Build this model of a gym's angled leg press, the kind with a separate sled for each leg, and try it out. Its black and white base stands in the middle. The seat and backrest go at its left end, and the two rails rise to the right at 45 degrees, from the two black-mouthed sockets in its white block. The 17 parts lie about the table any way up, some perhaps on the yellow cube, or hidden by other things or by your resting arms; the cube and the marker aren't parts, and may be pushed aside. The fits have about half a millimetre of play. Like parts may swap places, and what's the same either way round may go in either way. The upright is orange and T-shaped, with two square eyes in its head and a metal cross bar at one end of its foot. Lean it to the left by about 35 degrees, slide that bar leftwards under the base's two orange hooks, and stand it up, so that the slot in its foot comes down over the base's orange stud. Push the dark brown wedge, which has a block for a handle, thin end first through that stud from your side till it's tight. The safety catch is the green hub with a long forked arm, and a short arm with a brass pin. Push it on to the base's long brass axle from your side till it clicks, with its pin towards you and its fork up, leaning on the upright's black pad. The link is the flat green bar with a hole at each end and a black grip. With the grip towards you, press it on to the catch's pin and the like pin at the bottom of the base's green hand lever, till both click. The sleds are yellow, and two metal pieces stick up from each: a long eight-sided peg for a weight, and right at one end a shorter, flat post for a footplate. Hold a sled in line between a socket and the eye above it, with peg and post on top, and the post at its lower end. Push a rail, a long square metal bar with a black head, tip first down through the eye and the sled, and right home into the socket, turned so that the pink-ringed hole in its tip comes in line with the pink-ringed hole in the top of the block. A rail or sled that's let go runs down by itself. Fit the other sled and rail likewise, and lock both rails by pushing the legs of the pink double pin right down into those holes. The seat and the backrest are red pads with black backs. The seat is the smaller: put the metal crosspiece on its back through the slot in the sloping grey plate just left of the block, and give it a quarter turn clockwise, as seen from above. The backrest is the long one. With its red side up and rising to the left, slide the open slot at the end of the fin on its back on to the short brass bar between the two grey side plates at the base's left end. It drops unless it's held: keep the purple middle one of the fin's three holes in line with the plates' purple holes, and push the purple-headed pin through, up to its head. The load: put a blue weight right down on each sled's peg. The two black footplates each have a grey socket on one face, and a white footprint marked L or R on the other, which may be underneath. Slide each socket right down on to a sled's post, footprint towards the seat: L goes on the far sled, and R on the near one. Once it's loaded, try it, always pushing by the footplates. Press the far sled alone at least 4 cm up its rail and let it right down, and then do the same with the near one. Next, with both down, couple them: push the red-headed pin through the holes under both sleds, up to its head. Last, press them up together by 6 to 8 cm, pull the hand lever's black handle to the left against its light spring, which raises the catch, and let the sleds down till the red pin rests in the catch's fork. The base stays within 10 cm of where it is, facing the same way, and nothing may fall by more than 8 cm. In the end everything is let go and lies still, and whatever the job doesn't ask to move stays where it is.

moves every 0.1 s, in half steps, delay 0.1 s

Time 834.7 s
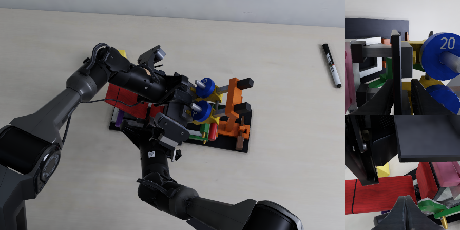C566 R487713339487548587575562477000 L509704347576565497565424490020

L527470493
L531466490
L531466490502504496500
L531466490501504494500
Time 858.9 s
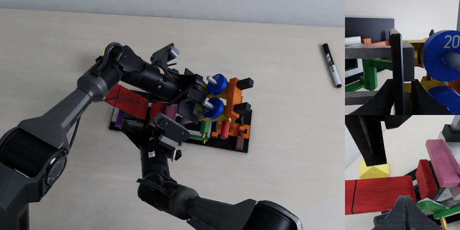C566 R487712339488547587575562477000 L516699345577564496563423488020

L471520507
L469526510
L479524507
L483522506
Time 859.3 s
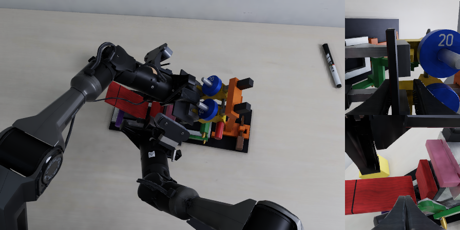C566 R487712339488547587575562477000 L512701346577564496563423488024

L484522504
L488520503
L488522503
L488522503
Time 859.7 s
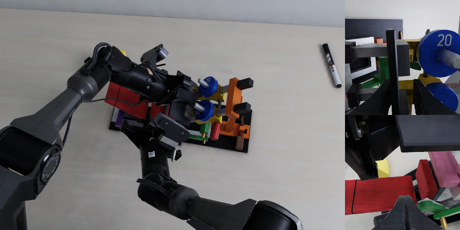C566 R487712339488547587575562477000 L510702346577563497563423487024

L490520503
L488522503
L488524501
L490522501
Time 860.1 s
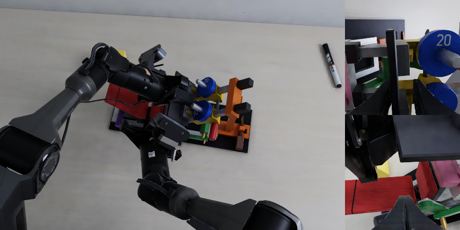C566 R487712339488547587575562477000 L509703347577563497562423487024

L494520501
L496518500
L496518500
L496518500
L496518500
L496516500
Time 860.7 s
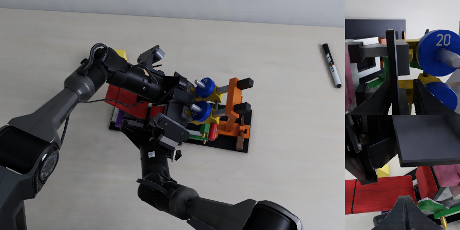C566 R487713339488548587575562477000 L508703347578563497562423487024

L498516500
L498514502
L498514502
L498514502
L498514502
L498514502
L498514502
L498512502
L498512502
L498510500
L498510500
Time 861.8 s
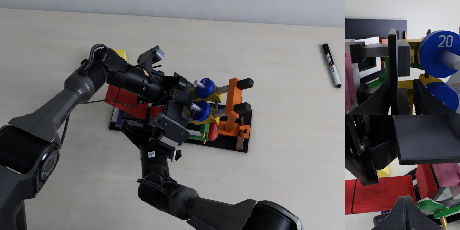C566 R487713339487548587575562477000 L508704347578563497562423488024

L498510500
L498508500
L498508500
L498508500
L498508500
L498508500
L498508500
L500506500
L500504500
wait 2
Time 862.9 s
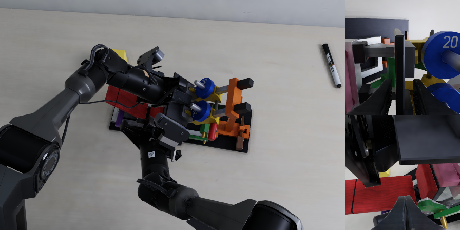C566 R487713339487548587575562477000 L508705347577563497563423488024

hold
R516500496 L482486500502496502500
R530500494 L464472502506494499500
R533490472 L444454505510490499500
R529472452 L432438508514488498500
R530456446506498499500 L429430510522490499500
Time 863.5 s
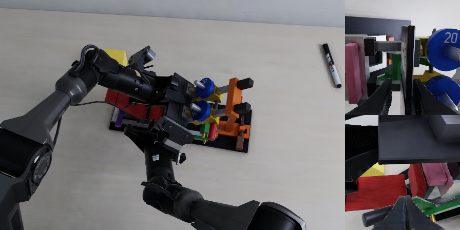C566 R490713336488549586576561477000 L502702347577563500563423490024

R534448444508494497500 L429430512527494503500
R535456458507494495500 L441442513525496503500
R544456461509490491540 L441444511527498505526
R552456460512484486540 L438442507529498507526
